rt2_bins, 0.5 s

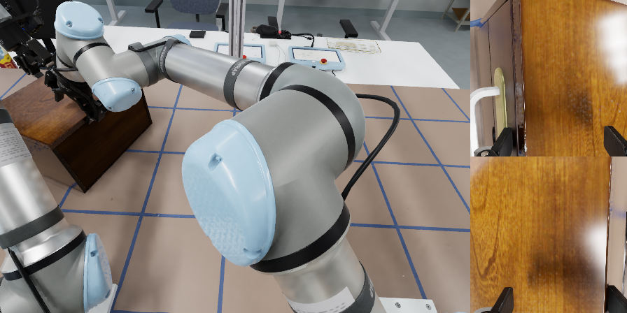R 501 421 212, 18 49 -85, -30 -80 -52, 88. L 649 558 205, -19 -50 -85, -29 -79 53, 88. Camera -33 -22 673, 65 1 -76, 4 -100 3

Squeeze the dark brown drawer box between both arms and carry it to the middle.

0 128 127 133 128 128 128 0 128 128 133 128 128 128 0
